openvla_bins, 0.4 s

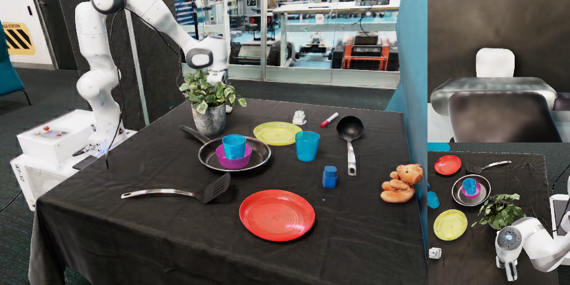R 26 -190 1396, 6 88 48, -21 48 -85, 81. Camera 533, -7 -89 -46

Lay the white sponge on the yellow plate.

128 128 128 128 128 128 255
